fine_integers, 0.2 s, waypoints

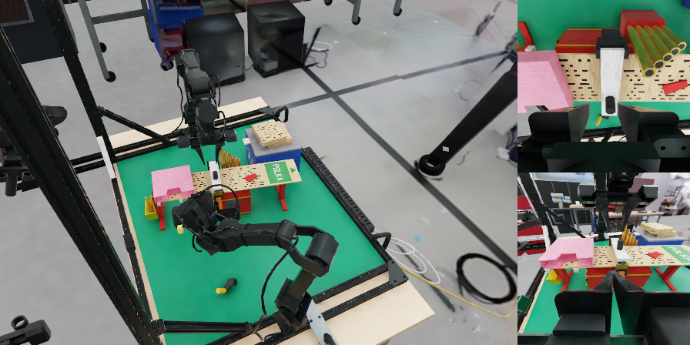R -120 -99 199, 26 90 -34, 96 -28 0, 0. L -57 46 220, -11 -43 -90, 97 -23 -1, 35. Camera -272 -810 1052, 29 64 -71, 91 -41 0
-11993,-9899,19877,-16967,-12754,-11974,0,-5670,4581,21988,22074,17527,-5202,3497

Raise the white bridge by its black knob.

-11934,-9932,19904,-16815,-12841,-11941,0,-5022,2873,22323,21646,17300,-5570,3380
